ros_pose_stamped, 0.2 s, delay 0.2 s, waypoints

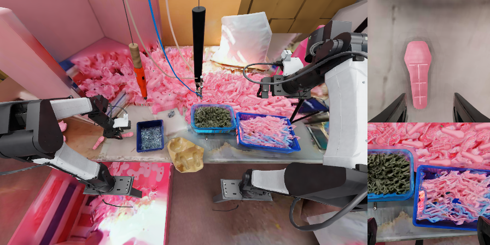R 280 -361 326, 49 -2 -87, -2 -100 1, 98. L 253 324 44, 0 -21 -98, -97 -24 5, 47. Camera -85 -48 663, 56 3 -82, 3 -100 -2
right_pose: {position: {x: 0.2803, y: -0.3614, z: 0.3260}, orientation: {x: 0.967, y: -0.008, z: 0.254, w: 0.009}}
right_gripper: {position: 0.0982}
left_pose: {position: {x: 0.2527, y: 0.3241, z: 0.0441}, orientation: {x: 0.785, y: -0.610, z: 0.064, w: 0.084}}
left_gripper: {position: 0.0466}

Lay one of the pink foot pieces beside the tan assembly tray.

left_pose: {position: {x: 0.2607, y: 0.3264, z: 0.0181}, orientation: {x: 0.784, y: -0.612, z: 0.078, w: 0.067}}
left_gripper: {position: 0.0459}
